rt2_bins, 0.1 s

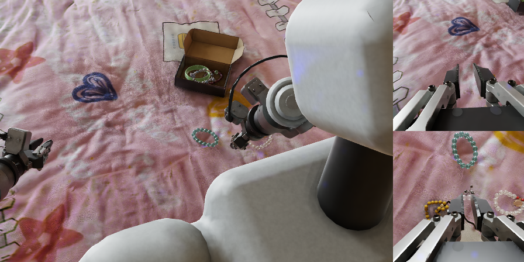R 371 -50 84, 31 16 -94, 47 -88 0, 15. L 498 387 134, 68 -39 -62, -51 -86 0, 19. Camera -133 220 1021, 51 -17 -84, -33 -94 -1

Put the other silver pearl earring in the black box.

0 139 128 128 128 127 128 244 128 128 128 128 128 128 201
